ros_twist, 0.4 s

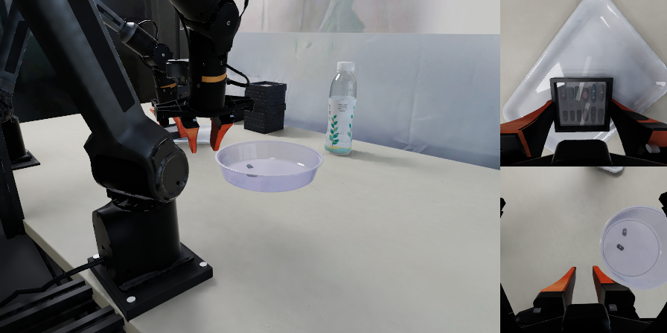R 193 -176 106, 15 31 -94, 92 -40 1, 33. L 393 191 21, 12 0 -99, -5 -100 0, 86. Camera -194 -637 289, 69 63 -36, 67 -74 0

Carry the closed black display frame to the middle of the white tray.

right_twist: {linear: {x: 0.000, y: 0.000, z: 0.000}, angular: {x: 0.00, y: 0.00, z: 0.00}}
right_gripper: {position: 0.034}
left_twist: {linear: {x: 0.001, y: 0.000, z: 0.000}, angular: {x: 0.00, y: 0.00, z: 0.00}}
left_gripper: {position: 0.082}
